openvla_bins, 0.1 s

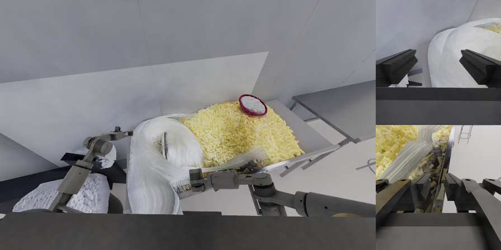R 284 353 875, 69 11 71, 46 69 -56, 25. L -454 53 943, 2 -9 100, 100 0 -2, 74. Base. Camera 989, 0 -67 -74

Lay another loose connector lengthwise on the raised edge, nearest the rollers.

125 130 132 126 117 119 93 128 128 128 128 128 128 255 128 128 128
